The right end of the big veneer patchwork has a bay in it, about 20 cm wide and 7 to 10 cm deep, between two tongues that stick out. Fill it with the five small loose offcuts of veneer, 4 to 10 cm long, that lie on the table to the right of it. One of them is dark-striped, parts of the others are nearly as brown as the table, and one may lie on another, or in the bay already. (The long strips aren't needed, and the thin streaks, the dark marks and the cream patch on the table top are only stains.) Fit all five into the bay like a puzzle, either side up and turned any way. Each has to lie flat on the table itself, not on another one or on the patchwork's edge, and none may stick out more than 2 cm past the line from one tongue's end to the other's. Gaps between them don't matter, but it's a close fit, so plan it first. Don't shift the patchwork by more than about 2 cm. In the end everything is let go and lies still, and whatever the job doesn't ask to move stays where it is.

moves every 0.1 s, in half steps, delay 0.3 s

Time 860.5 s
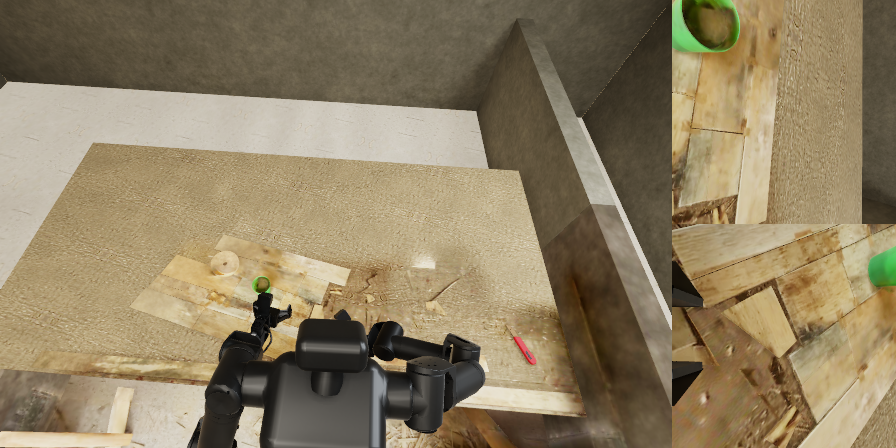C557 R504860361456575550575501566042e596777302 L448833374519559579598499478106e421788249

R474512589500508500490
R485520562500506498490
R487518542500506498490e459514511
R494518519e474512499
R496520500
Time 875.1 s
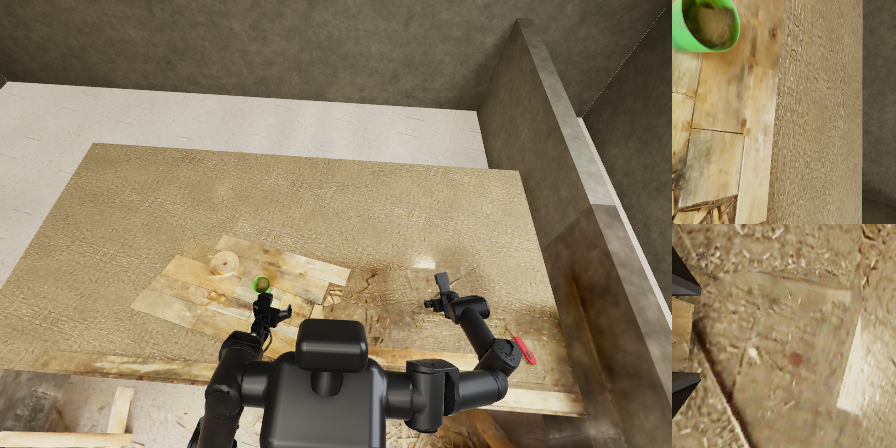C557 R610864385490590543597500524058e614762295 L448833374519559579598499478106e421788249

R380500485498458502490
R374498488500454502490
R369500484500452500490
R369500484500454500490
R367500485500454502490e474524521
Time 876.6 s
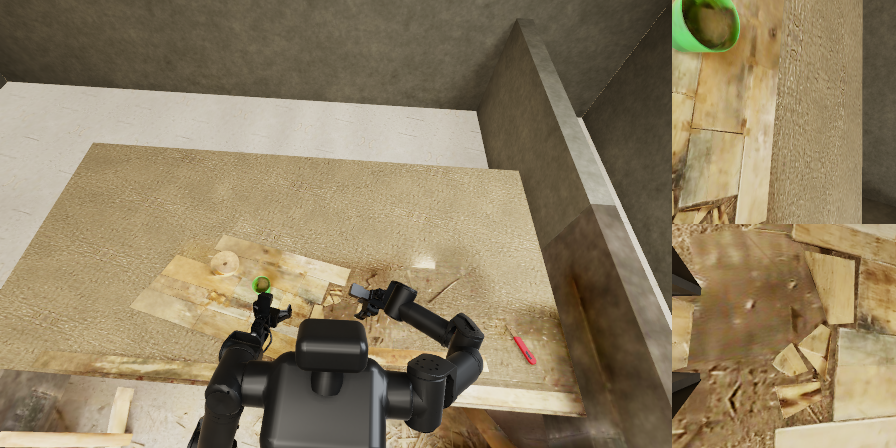C557 R526862374457590510523500597058e597770312 L448833374519559579598499478106e421788249

R412518490500466500490
R443520494500476498490
R459520494500484498490
R484520498500492498490
R496518498
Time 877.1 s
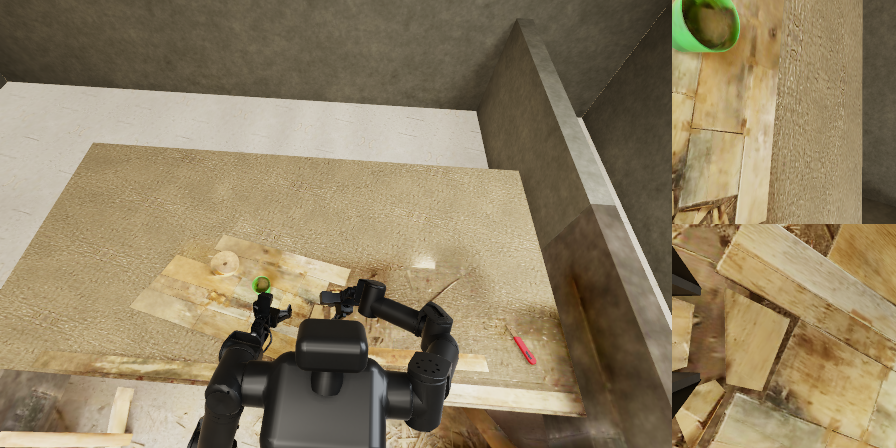C557 R500864370456590494488500599058e580774322 L448833374519559579598499478106e421788249

R502514502
R500510498
R500506496
R500504496
R500504496
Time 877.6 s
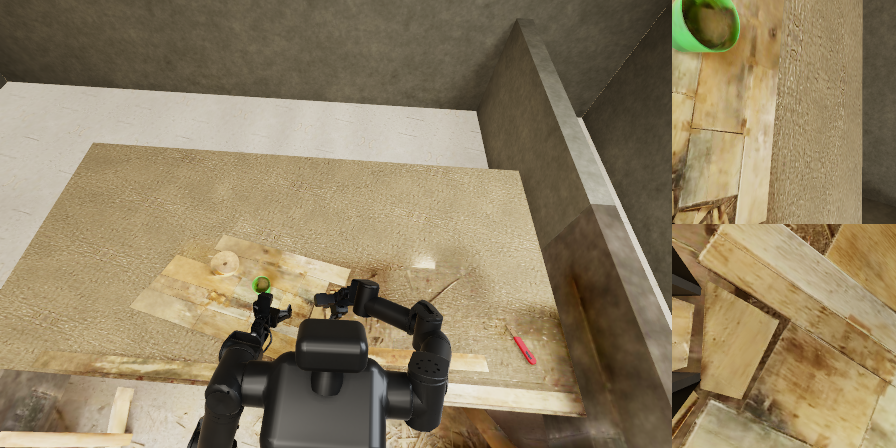C557 R496868371457590492483500598058e574775324 L448833374519559579598499478106e421788249

R500504498
R500504498
R498502498
hold
hold
hold
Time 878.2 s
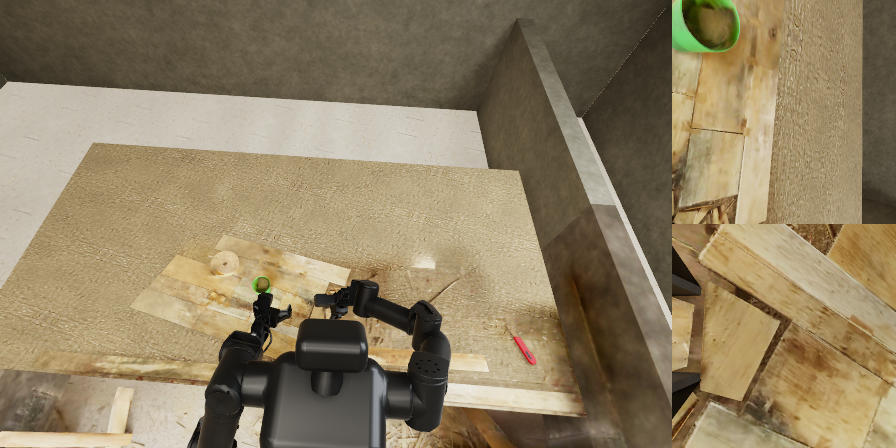C557 R496869370457590492482500598058e574775324 L448833374519559579598499478106e421788249

hold
R500500498500500500514
R500500498500500500507
R500498500
R502496500
R500486500
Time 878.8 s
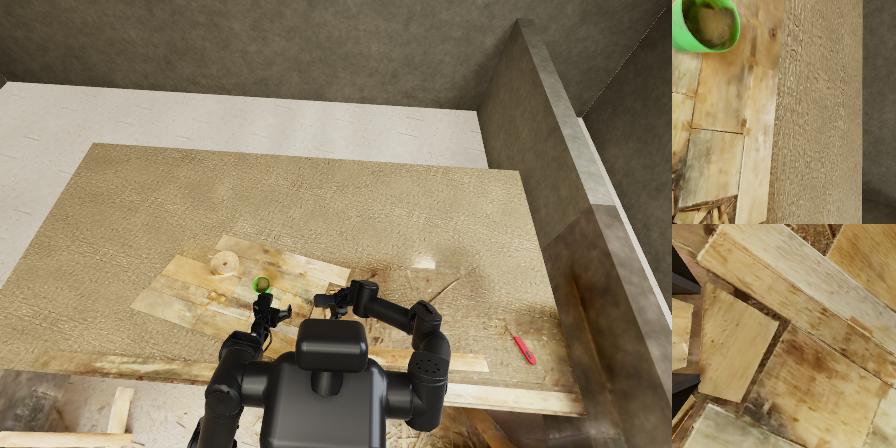C557 R496869370457590492482500598063e574775324 L448833374519559579598499478106e421788249

R500476502
R516468500500510504500
R532466498501520508500
R561464487499538512519
R578456479500550516519
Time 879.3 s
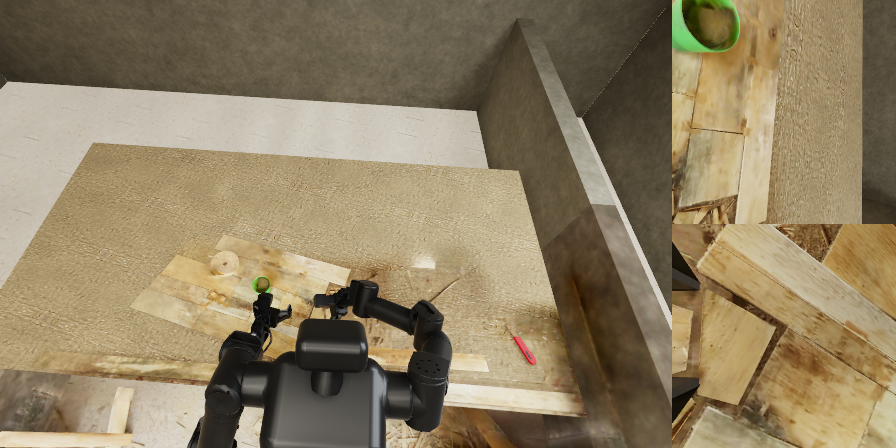C557 R497866369457590492483500599065e577775322 L448833374519559579598499478106e421788249

R584450479500550516525
R574446480502546516515
R551458486503534510513
R537472490501522506507
R514484496500510504500
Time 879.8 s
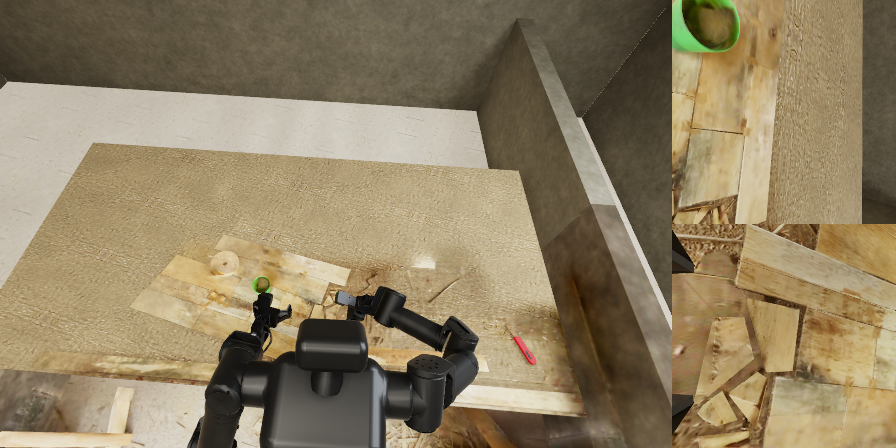C557 R513856366447584511520500598090e597773308 L448833374519559579598499478106e421788249

R508496501
hold
hold
R498496502
R498496502
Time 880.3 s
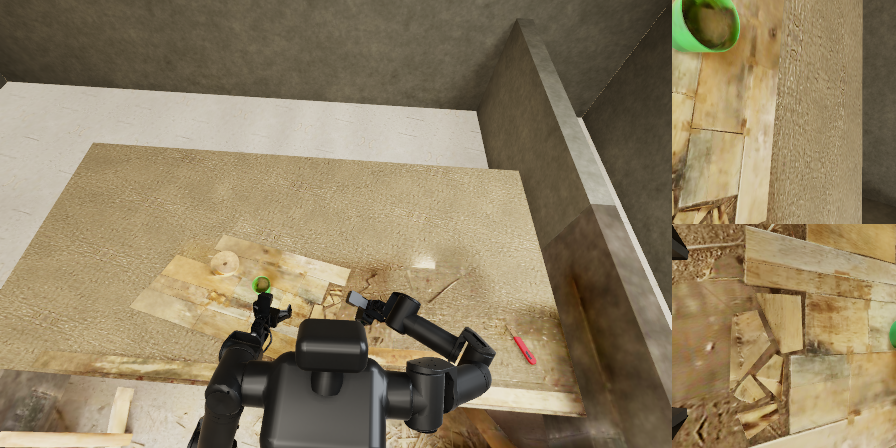C557 R520851365446582519534500594100e604772300 L448833374519559579598499478106e421788249

hold
hold
hold
hold
hold
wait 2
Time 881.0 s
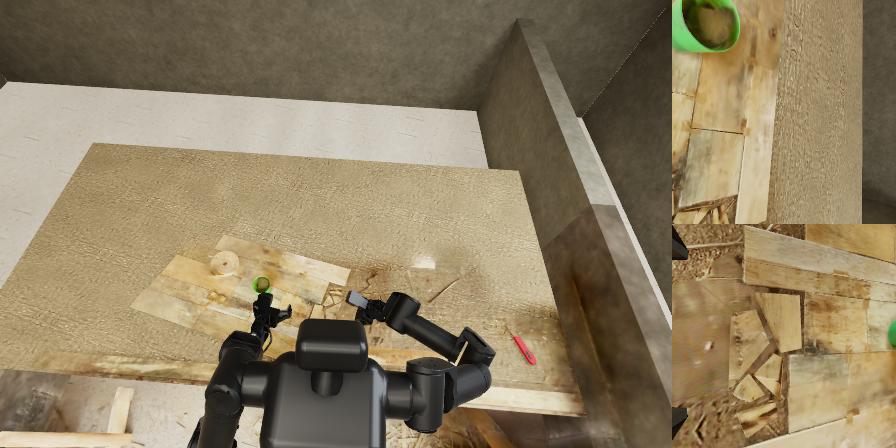C557 R520851365446582519534500594100e604772300 L448833374519559579598499478106e421788249

hold
hold
hold
hold
hold
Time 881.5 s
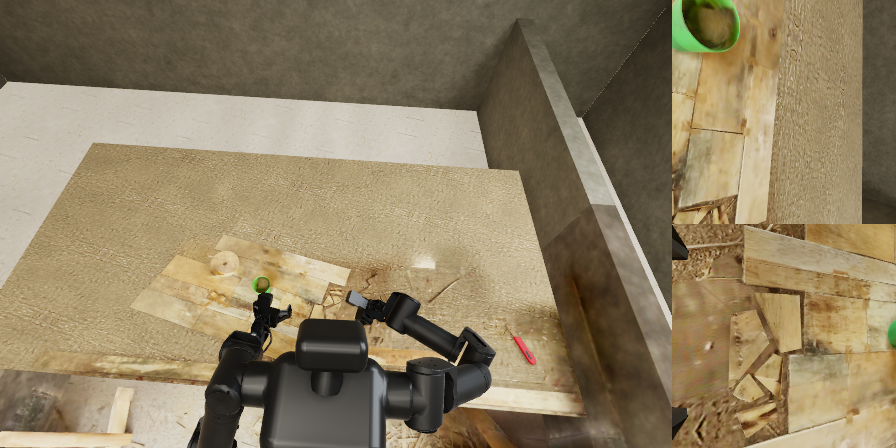C557 R520851365446582519534500594100e604772300 L448833374519559579598499478106e421788249

hold
hold
hold
hold
hold
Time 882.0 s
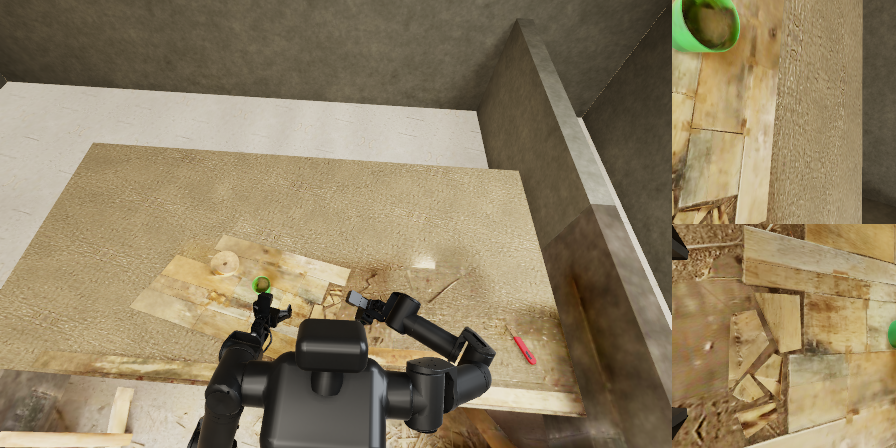C557 R519851365446582519534500594100e604772300 L448833374519559579598499478106e421788249

done
